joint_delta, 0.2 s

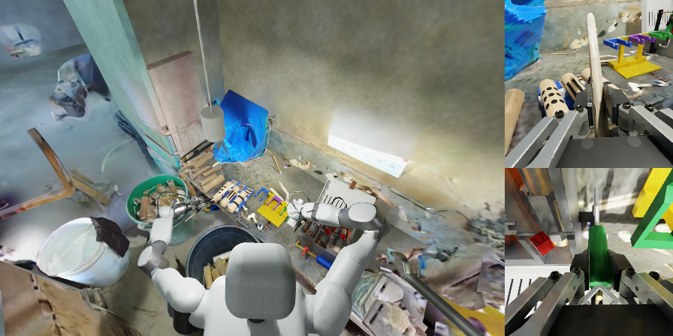R joints 52 55 -114 100 -12 -16 -52, 569 -285 165, 47 -30 -83, 55 84 0, 22. L joints 17 -48 15 -34 -50 -17 72, 647 294 160, 50 -83 -24, -85 -52 0, 15. Camera -110 18 1335, 67 2 -74, 4 -100 1

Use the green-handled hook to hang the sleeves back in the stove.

R489502497469496519511478 L500500500500500500500485
